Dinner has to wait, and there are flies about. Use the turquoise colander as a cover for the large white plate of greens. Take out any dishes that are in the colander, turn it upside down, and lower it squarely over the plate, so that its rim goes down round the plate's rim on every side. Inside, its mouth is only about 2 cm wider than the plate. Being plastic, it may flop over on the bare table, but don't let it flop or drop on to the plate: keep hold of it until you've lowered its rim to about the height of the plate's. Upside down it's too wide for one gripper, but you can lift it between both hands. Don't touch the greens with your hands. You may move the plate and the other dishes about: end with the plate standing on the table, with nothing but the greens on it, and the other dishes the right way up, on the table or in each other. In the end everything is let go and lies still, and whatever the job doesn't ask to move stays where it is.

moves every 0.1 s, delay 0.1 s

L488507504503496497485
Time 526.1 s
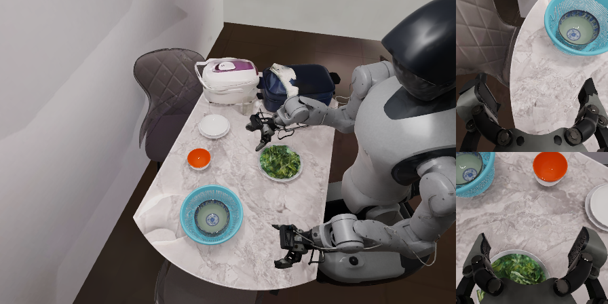C554 R524745440423560478471499596121e642739470 L537738320417556501502501600121e658735327

L475515508506492495485
L473514512506493495490
L473513512507493495483
L471515511507492494484
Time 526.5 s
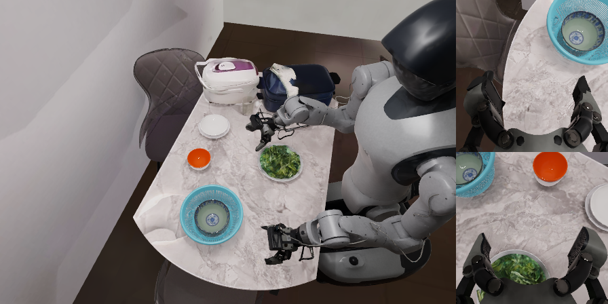C554 R524745440423560478471499596121e642739470 L527744323422563497491493599101e649736331

L474513511506493495490
L473513511506493495483
L470516511507492494484
L473513511507493495489
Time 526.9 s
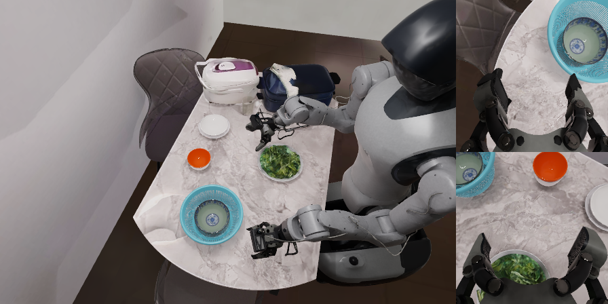C554 R524745440423560478471499596121e642739470 L518750326427568494480486597082e638735336

L473513511507493495483
L473514510506492495484
L475512510506493495490
L485506506504497497500
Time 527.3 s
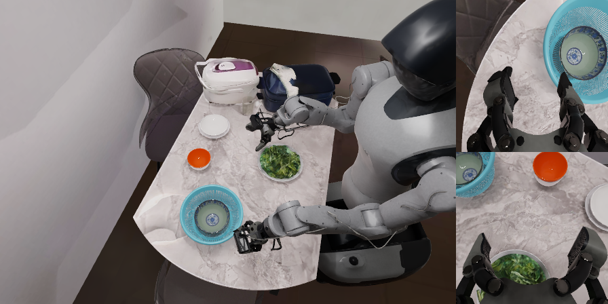C554 R524745440423560478471499596121e642739470 L507756331434575494467479592061e626731340

L487505504503497498484e486494495
L487507504503496498484e486494494
L487507504502497497490
L489505503502497498500
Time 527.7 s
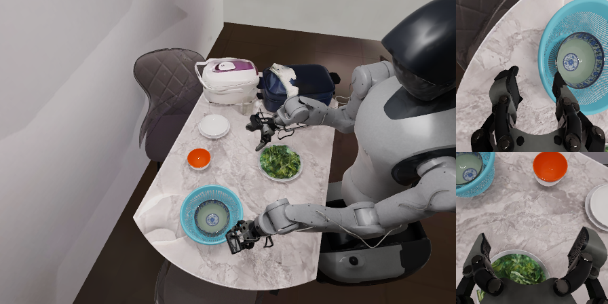C554 R524745440423560478471499596121e642739470 L502759332437577493462476589046e620728340

L491503504502498499500
L493503504502498499500
L493503503502498499500
L493503503502498499500e491495494
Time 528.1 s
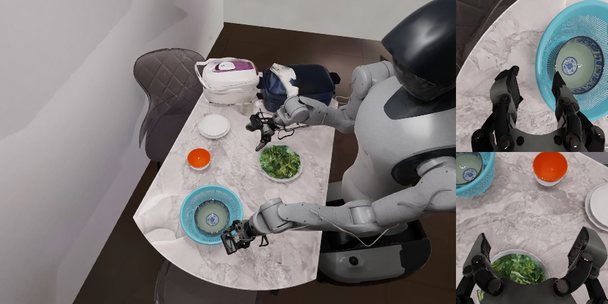C554 R524745440423560478471499596121e642739470 L500760333438578493459475588046e616726341

L493503503502498498500e491495492
L495501500
L497499500
hold
